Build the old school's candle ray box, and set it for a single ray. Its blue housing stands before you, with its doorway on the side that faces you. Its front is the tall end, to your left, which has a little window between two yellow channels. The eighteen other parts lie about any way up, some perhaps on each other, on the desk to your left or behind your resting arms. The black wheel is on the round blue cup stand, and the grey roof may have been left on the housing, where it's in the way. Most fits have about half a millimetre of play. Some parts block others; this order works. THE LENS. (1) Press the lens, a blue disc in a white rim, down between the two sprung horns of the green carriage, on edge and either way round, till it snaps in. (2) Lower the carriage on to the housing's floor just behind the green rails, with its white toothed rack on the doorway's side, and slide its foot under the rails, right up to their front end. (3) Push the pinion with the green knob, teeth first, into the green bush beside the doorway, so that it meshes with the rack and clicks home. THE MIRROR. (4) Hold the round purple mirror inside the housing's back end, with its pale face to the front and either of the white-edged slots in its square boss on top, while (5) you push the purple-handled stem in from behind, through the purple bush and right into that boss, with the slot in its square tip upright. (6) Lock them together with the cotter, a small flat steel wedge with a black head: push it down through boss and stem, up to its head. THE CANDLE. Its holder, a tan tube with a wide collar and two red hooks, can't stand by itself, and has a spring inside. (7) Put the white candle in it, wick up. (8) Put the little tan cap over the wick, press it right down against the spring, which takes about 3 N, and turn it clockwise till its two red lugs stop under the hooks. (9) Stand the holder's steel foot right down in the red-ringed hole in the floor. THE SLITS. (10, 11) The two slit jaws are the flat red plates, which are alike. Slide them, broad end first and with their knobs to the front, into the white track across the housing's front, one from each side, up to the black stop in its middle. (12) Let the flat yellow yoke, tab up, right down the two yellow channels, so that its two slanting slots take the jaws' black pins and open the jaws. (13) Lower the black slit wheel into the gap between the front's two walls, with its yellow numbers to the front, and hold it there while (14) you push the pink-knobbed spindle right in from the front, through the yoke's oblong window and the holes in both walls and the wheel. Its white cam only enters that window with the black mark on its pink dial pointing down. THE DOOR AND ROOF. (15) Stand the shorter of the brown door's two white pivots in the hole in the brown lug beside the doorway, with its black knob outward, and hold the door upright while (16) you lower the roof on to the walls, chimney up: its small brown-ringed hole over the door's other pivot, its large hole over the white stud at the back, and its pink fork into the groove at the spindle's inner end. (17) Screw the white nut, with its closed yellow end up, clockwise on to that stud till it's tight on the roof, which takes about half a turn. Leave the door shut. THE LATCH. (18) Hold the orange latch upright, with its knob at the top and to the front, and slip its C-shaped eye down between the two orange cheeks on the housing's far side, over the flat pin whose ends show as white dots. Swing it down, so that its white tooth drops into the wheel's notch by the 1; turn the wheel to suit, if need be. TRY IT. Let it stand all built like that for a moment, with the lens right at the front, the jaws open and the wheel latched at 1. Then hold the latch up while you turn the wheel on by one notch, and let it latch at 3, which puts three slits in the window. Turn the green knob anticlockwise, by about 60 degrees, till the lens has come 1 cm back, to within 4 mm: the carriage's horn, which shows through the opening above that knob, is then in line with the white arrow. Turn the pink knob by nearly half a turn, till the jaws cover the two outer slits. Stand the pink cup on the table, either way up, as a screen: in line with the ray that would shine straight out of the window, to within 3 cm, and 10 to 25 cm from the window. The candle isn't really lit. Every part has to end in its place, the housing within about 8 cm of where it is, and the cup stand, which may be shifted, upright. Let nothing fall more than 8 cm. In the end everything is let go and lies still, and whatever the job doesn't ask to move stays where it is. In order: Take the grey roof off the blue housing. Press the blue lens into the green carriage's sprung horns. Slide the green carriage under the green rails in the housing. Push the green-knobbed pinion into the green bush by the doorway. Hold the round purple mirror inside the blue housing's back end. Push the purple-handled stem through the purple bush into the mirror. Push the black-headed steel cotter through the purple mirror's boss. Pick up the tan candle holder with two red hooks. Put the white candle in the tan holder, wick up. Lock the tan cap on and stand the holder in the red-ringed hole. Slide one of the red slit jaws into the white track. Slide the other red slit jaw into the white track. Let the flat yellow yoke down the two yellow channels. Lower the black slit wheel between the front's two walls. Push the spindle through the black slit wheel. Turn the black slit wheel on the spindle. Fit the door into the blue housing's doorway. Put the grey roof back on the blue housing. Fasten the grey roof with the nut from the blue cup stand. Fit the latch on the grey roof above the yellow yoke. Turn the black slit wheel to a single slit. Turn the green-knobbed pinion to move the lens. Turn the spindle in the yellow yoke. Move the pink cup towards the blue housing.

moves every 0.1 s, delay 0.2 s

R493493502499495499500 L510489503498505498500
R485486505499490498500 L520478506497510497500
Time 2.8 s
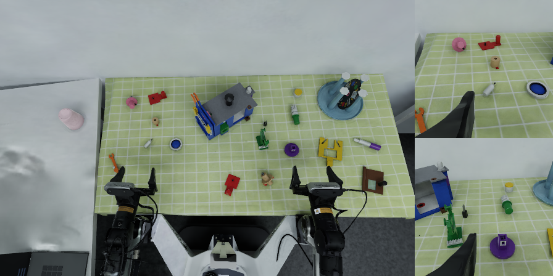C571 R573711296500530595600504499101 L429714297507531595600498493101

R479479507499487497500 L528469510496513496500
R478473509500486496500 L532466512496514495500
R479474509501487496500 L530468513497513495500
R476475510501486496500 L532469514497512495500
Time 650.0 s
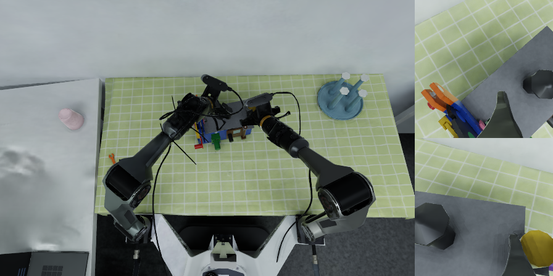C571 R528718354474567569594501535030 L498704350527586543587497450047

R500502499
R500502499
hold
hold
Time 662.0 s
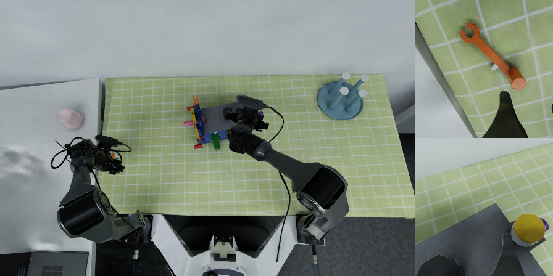C571 R527715349524570568594501466041 L398738303500600498596499472042

L497516501
L498512501
L499510501
L500508501
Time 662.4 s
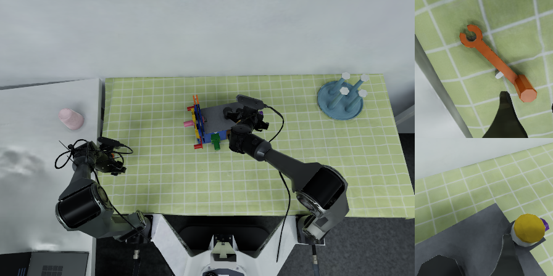C571 R527715349524570568594501466041 L397743303500600498596500471042

L500508501
L500508501
L500508501
L501508500
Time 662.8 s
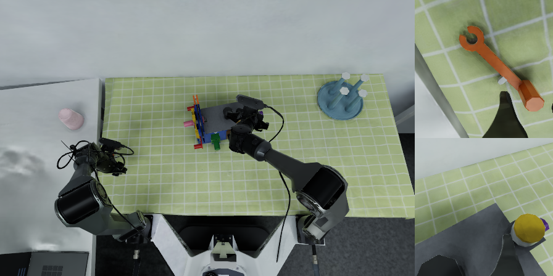C571 R527715349524570568594501466041 L396746303500600499596500472042

L501505500
L501502500
hold
hold
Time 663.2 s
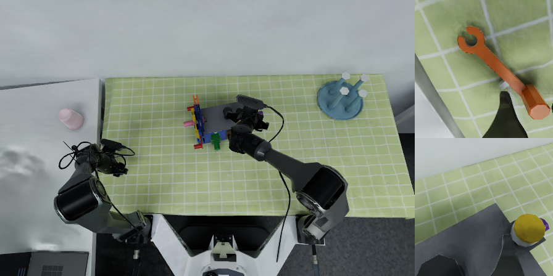C571 R527715349524570568594501466041 L396748303499600499596500472042

L501500501500500500465
L501500501500500500465
L500500501500500500480
L500500500500500500492
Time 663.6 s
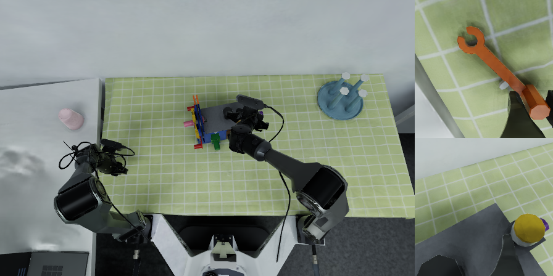C571 R527715349524570568594501466041 L396748303499600499596500472021

L500500500500500500492
L500500501500500500492
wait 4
R502490499502499503500 L500490500
R503480499504499506500 L500480499
R505468498506498510500 L507469501499502500490
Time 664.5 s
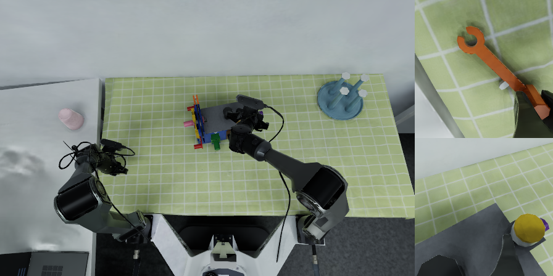C571 R527714349523570568594501466041 L396748303499600499596500472016

R508463497507497512500 L515461502499504500490
R509466496506497511500 L528469502498508501490
R508471496505498510500 L537479500498510501490
R506475497505498509500 L541486499498511501490
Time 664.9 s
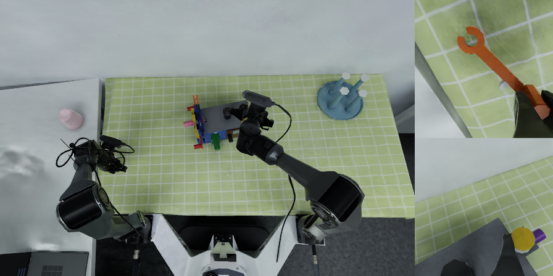C571 R528702348514566574594515468041 L399740304499600498595500468016

R505486498503498505500 L528491497498507500490
R503496499 L529496493498507500490
R502504500 L534499491497509501490
R501506500 L541500490497512501490
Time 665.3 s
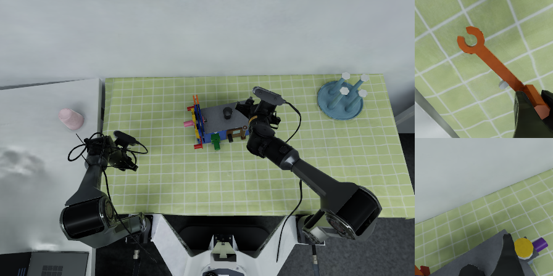C571 R530693347507562578592526471041 L411736305498600497590501456016

R501506500 L529500491498508501490
R501506500 L529500491498508501490
R501505500 L533499491499510501490
R501503500 L540500490498513502490
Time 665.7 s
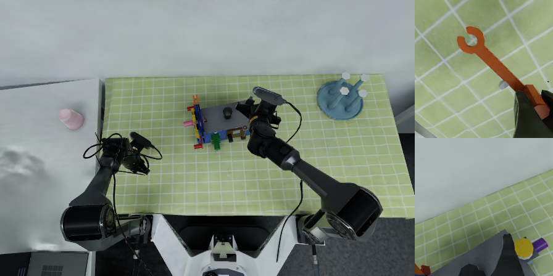C571 R530693347507562578592526472041 L422736303497600495584500445016

L527499492499509501490
L527499492499508501490
L532499492499509501490
L540499492498512502490
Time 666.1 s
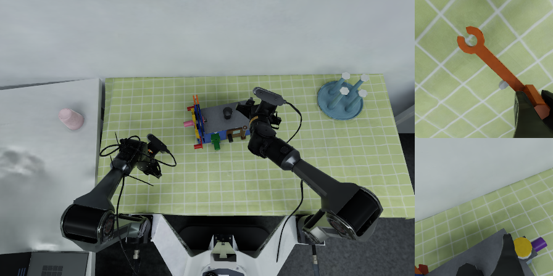C571 R530694347507562578593525472041 L434737302495600495575501434016

L527499494498508501490
L528498496499507501490
L533497496500508501490
L540497496500510501490
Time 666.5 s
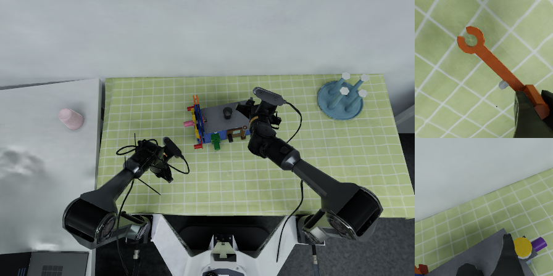C571 R530694347507562578593525472041 L445737299493600495566501425016

L528497497500506500490
L528496497500506500490
L533496496500507500490
L541495495500509500490
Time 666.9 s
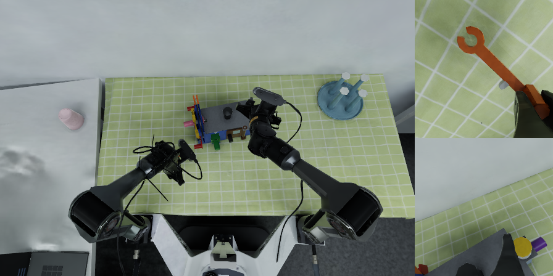C571 R530694347507562578593525472041 L456737298492600496558501419016

L528496496500506500490
L528495496500506499490
L533494496500506499490
L541493496500508498490
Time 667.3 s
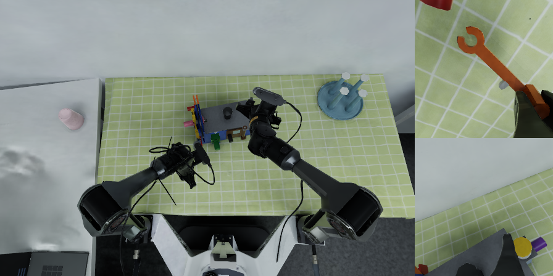C571 R530694347507562578593525472041 L467737297493600497550501413016

L529494497500505499490
L528494495500504499490
L533494494500505498490
L540494494500506498490
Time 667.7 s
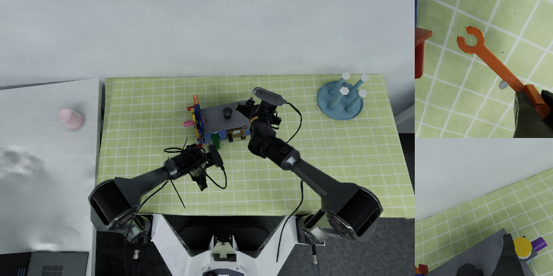C571 R530694347507562578593525472041 L478736296494600499542501409016

L529494495500504498490
L529498493499504498490
L531501491499504498490
L535502490499505497490
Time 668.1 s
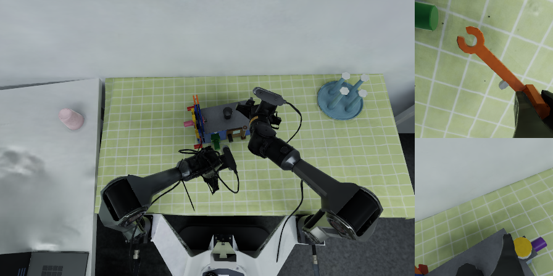C571 R530694347507562578593525472041 L489735295496600500535502406016

L526500492500503497490
L519505494
L515509496500501498490
L514511497
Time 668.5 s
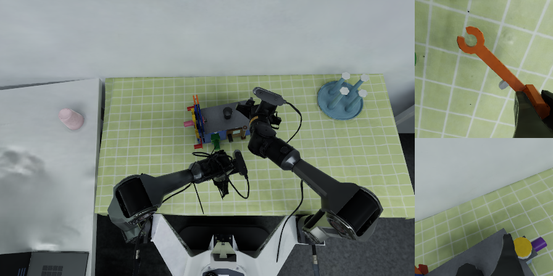C571 R530694347507562578593525472041 L498737292497600499529500404016

L514509497
L511504498
L508502500
L506503501
